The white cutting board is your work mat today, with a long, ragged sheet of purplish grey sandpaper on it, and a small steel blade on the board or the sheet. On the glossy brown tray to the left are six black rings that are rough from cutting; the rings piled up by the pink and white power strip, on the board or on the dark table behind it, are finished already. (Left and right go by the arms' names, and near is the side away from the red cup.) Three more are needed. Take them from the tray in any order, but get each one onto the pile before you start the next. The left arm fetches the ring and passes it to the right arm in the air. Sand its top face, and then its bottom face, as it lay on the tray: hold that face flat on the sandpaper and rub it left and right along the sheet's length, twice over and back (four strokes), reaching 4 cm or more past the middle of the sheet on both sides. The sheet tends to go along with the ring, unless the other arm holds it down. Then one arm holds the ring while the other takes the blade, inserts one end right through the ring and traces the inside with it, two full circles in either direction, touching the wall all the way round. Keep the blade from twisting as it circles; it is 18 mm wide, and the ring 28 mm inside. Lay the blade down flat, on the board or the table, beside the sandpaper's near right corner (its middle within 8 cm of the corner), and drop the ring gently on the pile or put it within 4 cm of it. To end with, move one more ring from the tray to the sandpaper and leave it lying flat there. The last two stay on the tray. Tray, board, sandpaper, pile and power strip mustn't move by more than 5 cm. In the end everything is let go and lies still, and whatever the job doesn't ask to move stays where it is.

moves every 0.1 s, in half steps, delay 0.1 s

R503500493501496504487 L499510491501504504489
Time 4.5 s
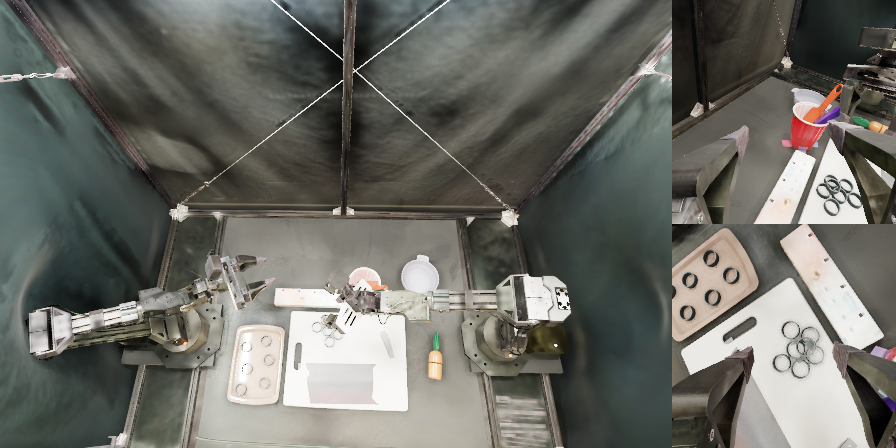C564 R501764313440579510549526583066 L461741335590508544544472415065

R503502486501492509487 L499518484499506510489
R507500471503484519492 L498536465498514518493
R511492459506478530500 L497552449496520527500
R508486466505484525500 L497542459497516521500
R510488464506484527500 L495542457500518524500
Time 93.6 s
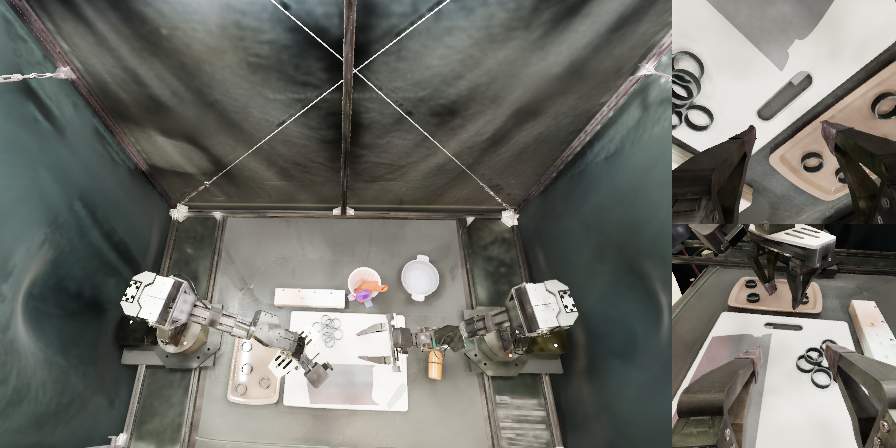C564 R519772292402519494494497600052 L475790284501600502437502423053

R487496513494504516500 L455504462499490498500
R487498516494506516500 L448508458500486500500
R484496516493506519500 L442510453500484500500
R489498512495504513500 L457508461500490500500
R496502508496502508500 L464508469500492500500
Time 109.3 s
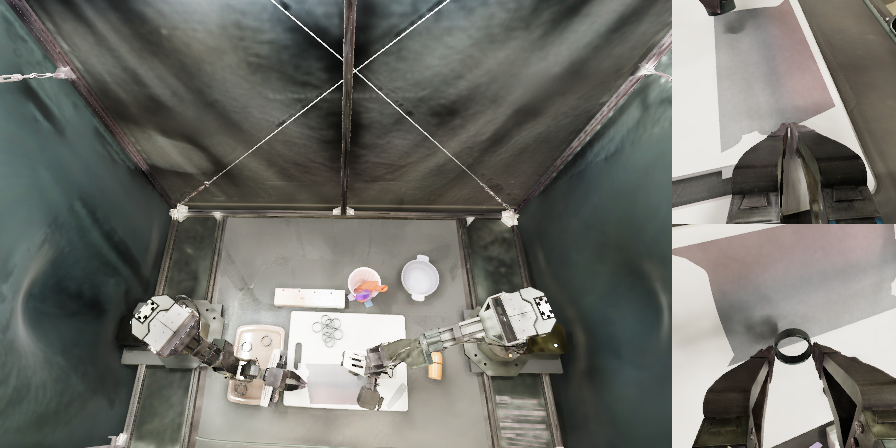C564 R518794278473596494405474518031 L484801266585550487486498401000

R510514479513468469490 L496520498
R509514482512470471490 L497514499
R509514484510472472490 L496514501
R507514486507480478490 L494514502
R504514488504486488490 L494514502
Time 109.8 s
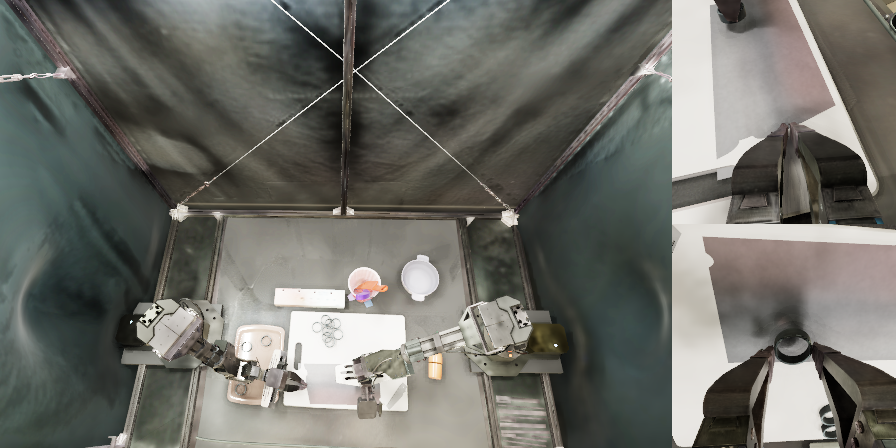C564 R520798275496600499400496495031 L485802265586550487486498401000

R503510491503492493490 L494514502
R501508494 L494514502
R499508496 L494514502
R498508494 L496510501
R498508494 L496510501
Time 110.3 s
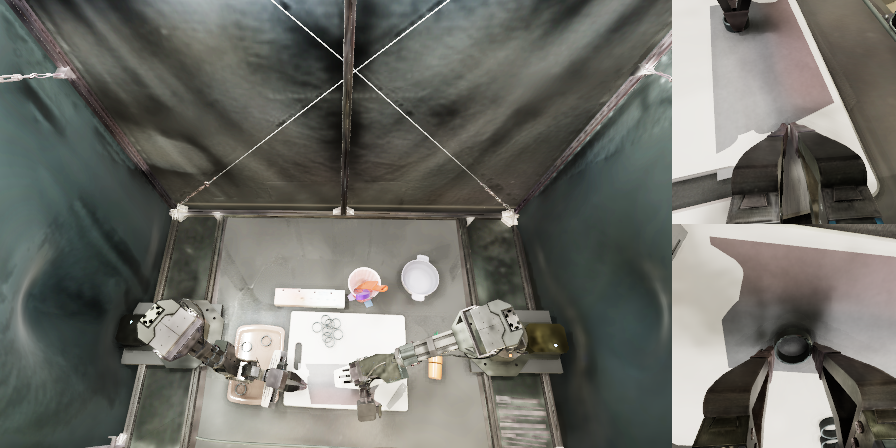C564 R521801274500600501400501491031 L485802265586549486485498401000

R498510494 L496510501
R498510494 L496510501
R498510494 L496510501
R498508494 L494512502
R498508494 L496510501
R498508494 L496510501
R498508494 L494512502
R498508494 L494512502
R498508494 L496510501
R498508494 L496510501
R498508494 L494512502
R498508494 L494512502
R498508494 L494512502
R498508494 L494512502
R493504493 L494512502
R487498492 L494512502
R473498492 L494512502
R462498490 L494512502
R454498490 L494512502
R451498492 L494512502
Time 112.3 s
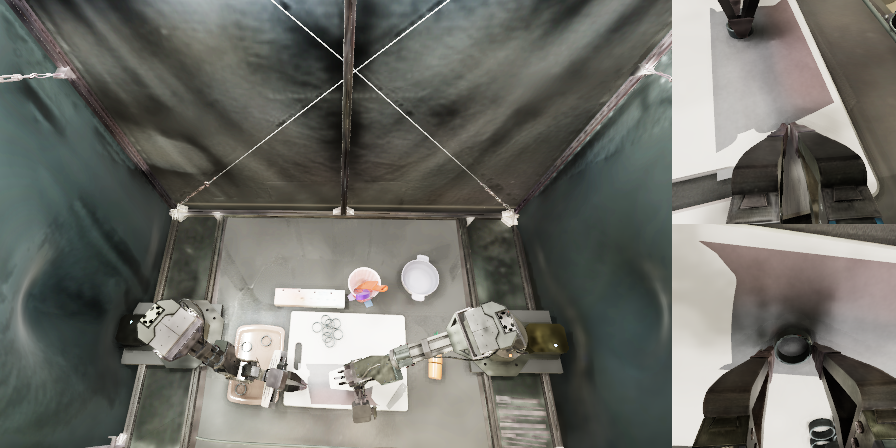C564 R516801273501600501401501490031 L485802265586549486485498401000

R448498491 L494510502
R449498493 L494512502
R446498495 L494512502
R446498495 L494510502
R447498497 L494510502
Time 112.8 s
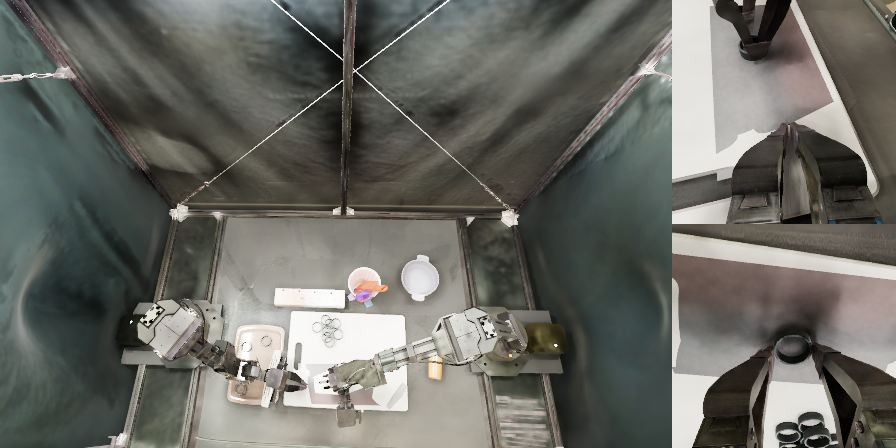C564 R506801271501600501401501489031 L485802265586549486485498401000

R447498500 L494512502
R447498500 L494512502
R447496500 L494510502
R450498500 L494510502
R452496501 L494510502
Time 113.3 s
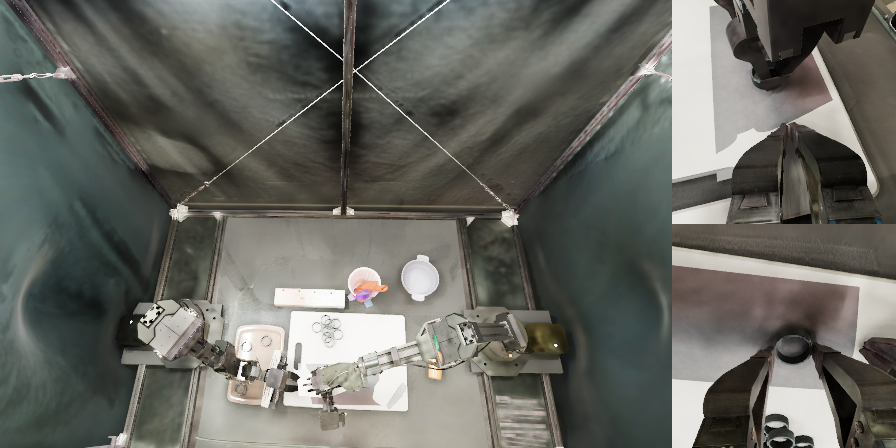C564 R496801269501600501401501489031 L485802265586549486485498401000

R461496502 L494510502
R471498503 L494510502
R480498506 L494510502
R489500505 L494510502
R496500508 L494510502
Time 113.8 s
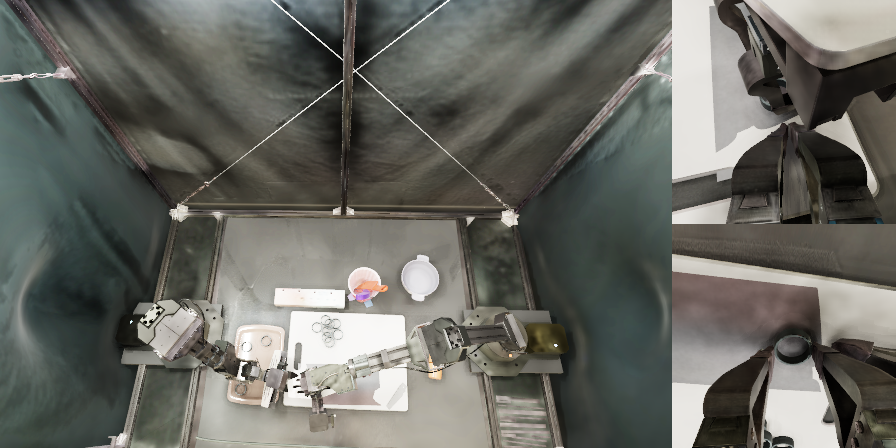C564 R490801268501600501401501489031 L485802265586549486485498401000

R501502509 L494510502
R517502510 L494510502
R529504512 L494510502
R551504514 L494510502
R566504516 L494510502
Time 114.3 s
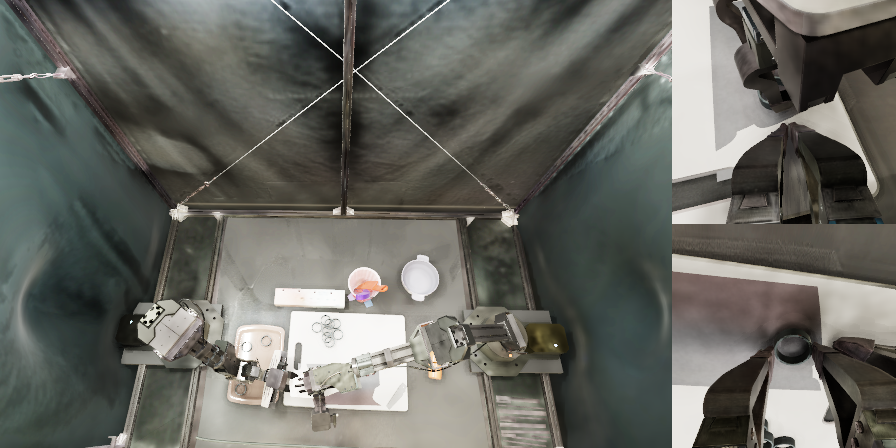C564 R491801268498600500401498489031 L485802265586549486485498401000

R572506514 L494510502
R575506512 L494510502
R574506510 L494510502
R574506510 L494510502
R575504507 L494512502
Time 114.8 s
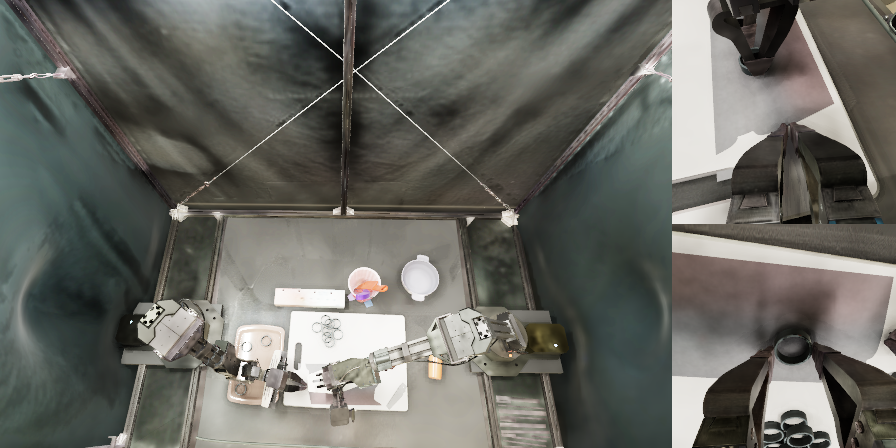C564 R503801271497600500401497489031 L485802265586549486485498401000

R577504506 L494510502
R577504504 L494510502
R574506503 L494510502
R563504501 L492510503
R556506501 L492510503
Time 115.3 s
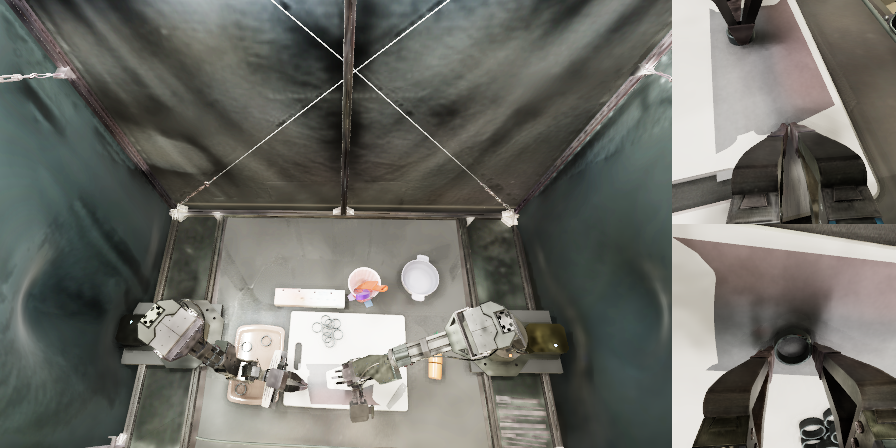C564 R516801274497600500401498489031 L485802265586549486485498401000

R533502499 L492510503
R514498496 L492510503
R494498492 L492510503
R479498490 L492510503
R463498488 L492510503
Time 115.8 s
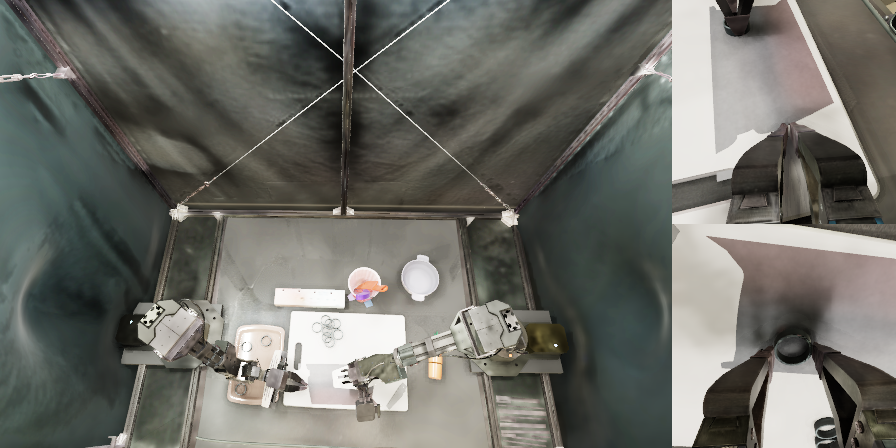C564 R519801274500600501401500489031 L485802265586549486485498401000

R453496488 L492510503
R449496489 L492510503
R447498492 L492510503
R446496491 L492510503
R447498492 L492510503
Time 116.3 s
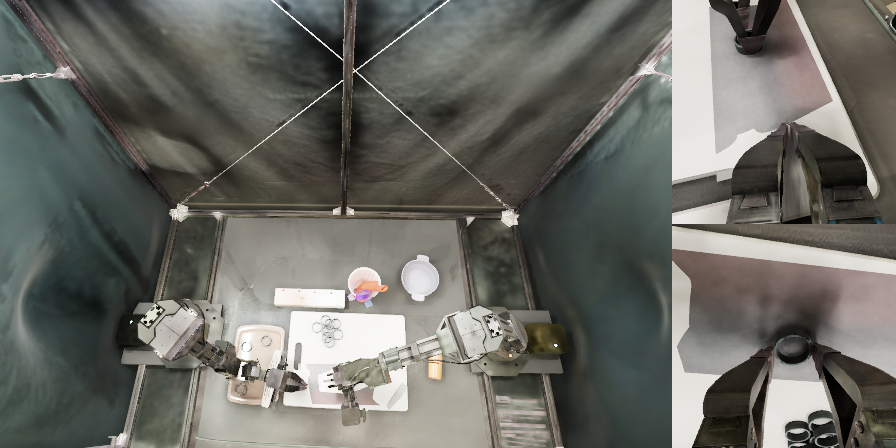C564 R509801271501600501401501489031 L485802265586549486485498401000

R446498495 L492510503
R447498497 L492510503
R447496497 L492510503
R451498499 L492510503
R462498501 L492510503
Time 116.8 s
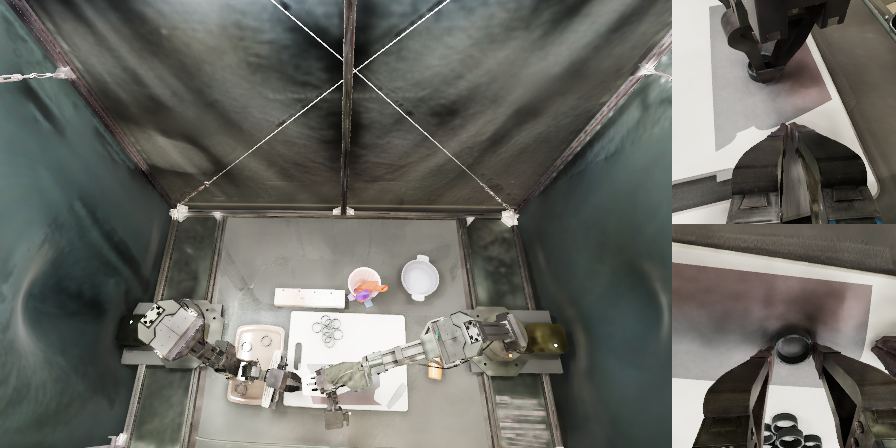C564 R498801269501600501401501489031 L485802265586549486485498401000

R468498502 L492510503
R472496502 L492510503
R475496502 L492510503
R476496504 L492510503
R482498505 L492510503
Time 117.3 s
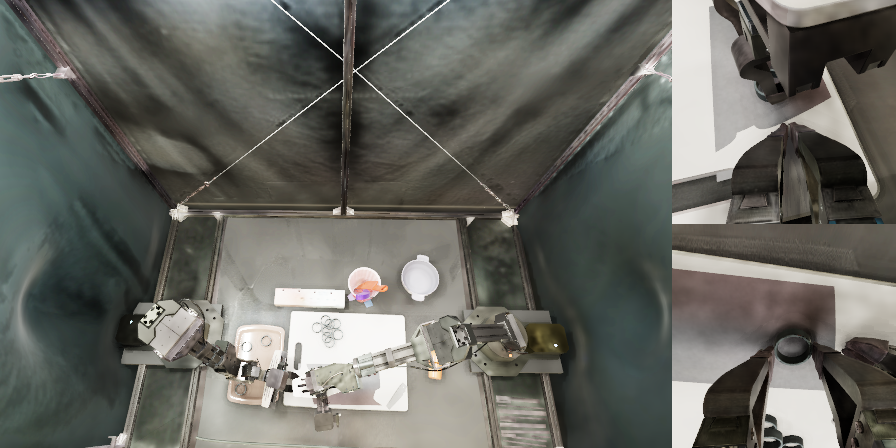C564 R493801268501600501401501489031 L485802265586549486485498401000

R482496505 L492510503
R482496505 L492510503
R482498505 L492510503
R488498503 L492510503
R492498506 L492510503
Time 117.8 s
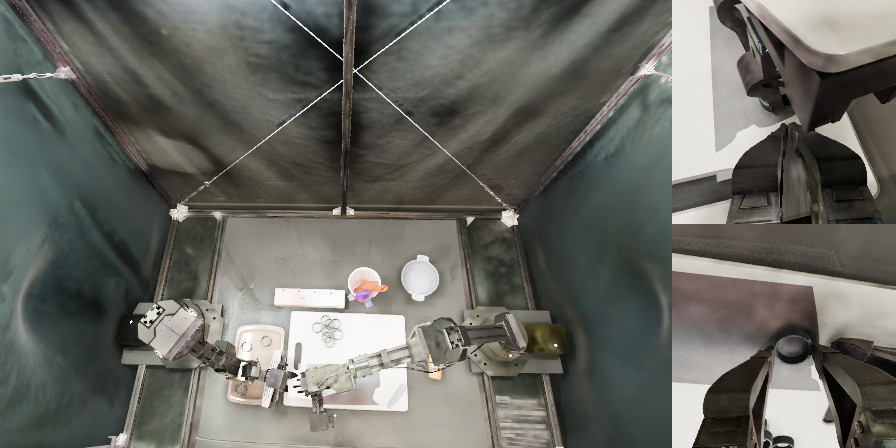C564 R490801268501600501401501489031 L485802265586549486485498401000

R494498506 L492510503
R494500506 L492510503
R494498506 L492510503
R494498506 L492510503
R496498508 L492510503
R496498508 L492510503
R494498506 L492510503
R496498505 L492510503
R496498505 L492510503
R496498505 L492510503
R496498505 L492510503
R496498505 L492510503
R496498505 L492510503
R496498505 L492510503
R501500504 L492510503
R504502507 L492510503
R520504508 L492510503
R533506509 L492510503
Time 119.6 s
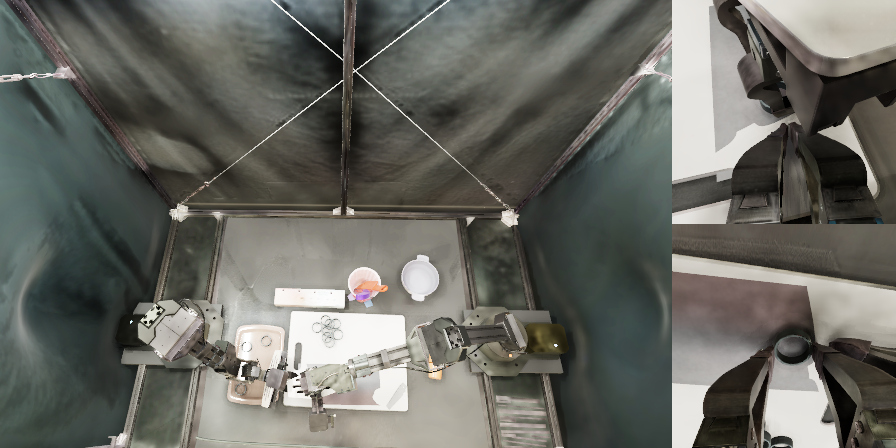C564 R490801268500600501401500489031 L485802265586549486485498401000

R551504511 L492510503
R567504513 L492510503
R574504513 L492510503
R575506512500502493490 L492510503
R576504509 L492510503
